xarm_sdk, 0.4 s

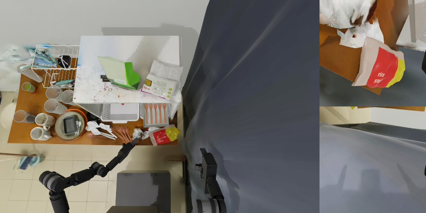R 389 -382 483, 56 1 -83, 83 2 56, 86. L 486 22 95, 63 -54 -55, 41 -37 83, 86. Camera 414 -162 1458, 25 0 -97, 0 -100 0
right.set_servo_cartesian([388.6, -382.2, 483.0, 146.0, 0.2, 91.0])
right.set_gripper_position(850)
left.set_servo_cartesian([485.8, 22.1, 95.2, 123.5, -0.4, 49.0])
left.set_gripper_position(850)

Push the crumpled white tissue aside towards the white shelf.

right.set_servo_cartesian([387.6, -384.2, 484.0, 146.1, 0.2, 91.0])
left.set_servo_cartesian([491.0, 20.8, 70.1, 123.9, -0.3, 51.3])
